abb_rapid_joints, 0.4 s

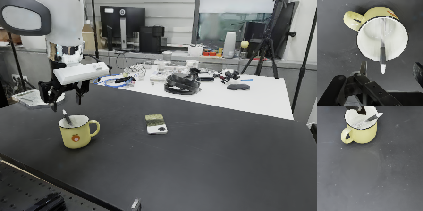R joints 43 5 -26 -158 68 161 -122, 367 96 139, 8 28 -96, -96 28 0, 73. Camera -36 -401 398, 84 36 -41, 40 -91 2
MoveAbsJ [43.0,4.9,-26.5,-158.4,67.8,161.3,-121.9], vmax, fine, tool0;
g_MoveTo 73.3;

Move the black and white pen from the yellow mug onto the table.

MoveAbsJ [41.2,14.8,-23.4,-153.5,83.0,159.8,-134.9], vmax, fine, tool0;
g_MoveTo 30.3;
